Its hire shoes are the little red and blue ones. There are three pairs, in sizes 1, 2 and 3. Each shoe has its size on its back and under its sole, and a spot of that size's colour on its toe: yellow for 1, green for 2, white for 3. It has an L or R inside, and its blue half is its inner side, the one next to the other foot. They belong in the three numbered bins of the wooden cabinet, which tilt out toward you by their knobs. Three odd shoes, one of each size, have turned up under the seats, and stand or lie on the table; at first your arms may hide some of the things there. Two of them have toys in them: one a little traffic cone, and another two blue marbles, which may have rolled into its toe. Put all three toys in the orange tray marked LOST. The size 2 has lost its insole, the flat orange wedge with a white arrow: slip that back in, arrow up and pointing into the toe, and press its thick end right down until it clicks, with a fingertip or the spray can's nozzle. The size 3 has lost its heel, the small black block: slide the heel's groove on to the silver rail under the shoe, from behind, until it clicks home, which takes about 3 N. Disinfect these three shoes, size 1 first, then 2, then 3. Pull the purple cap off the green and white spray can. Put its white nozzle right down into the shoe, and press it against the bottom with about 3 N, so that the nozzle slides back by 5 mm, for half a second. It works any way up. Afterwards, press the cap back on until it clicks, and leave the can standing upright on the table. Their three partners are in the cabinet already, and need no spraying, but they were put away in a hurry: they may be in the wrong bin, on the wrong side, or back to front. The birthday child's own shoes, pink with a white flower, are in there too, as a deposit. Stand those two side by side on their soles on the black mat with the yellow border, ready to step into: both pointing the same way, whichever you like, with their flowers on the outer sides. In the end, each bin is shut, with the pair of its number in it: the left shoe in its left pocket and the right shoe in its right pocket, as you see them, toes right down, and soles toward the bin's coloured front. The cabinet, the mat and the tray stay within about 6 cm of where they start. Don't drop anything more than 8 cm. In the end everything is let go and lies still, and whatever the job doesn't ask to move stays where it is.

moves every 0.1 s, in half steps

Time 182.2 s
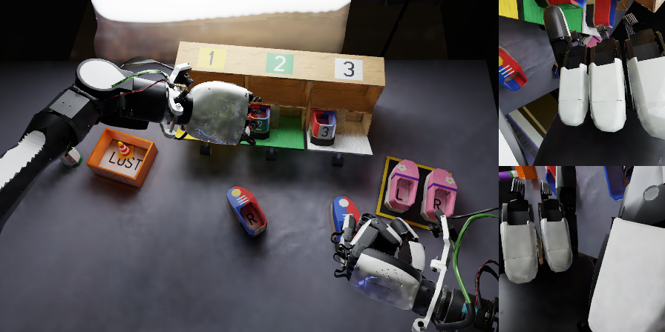C566 R550654296501582557600503494057 L490651343501600493599498487044

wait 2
R483522487498492498500 L501508506
R473540476495486497500 L500512512
R469550473493484495500 L501514514
R481536483495490497500 L502510510
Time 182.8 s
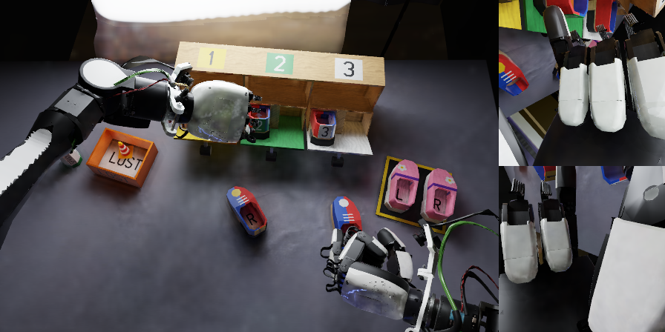C566 R546660292498583555600501502057 L490653345501600493599498487044

R491532494 L502510510
R496530499 L502512512
R498532498 L502512512
R497526496 L502510510
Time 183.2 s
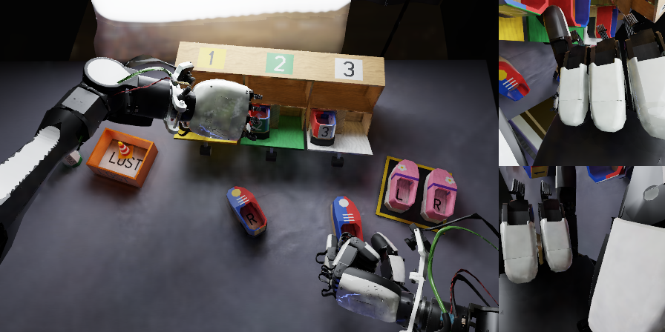C566 R545666291498583555600500504057 L490655347501600493599498487044

R500520498 L501508508
R500518500 L501510508
R500518502 L501510508
R500518502 L502510510
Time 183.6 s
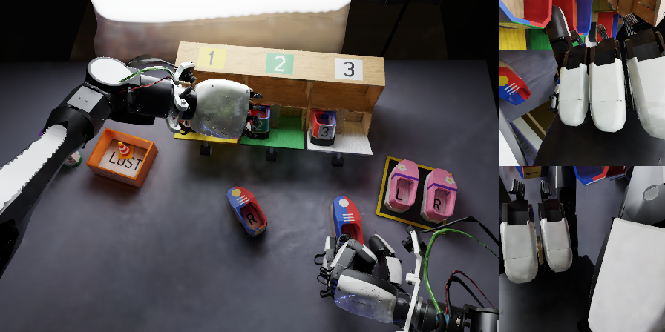C566 R545669291498584555600500504057 L490657348501600493599498487044

R500518500 L502508510
R500510500498500500462 L499506506500500500473
R500506500498500500462 L498504502498500500473
R502500502500500500474 L498502500498500500483
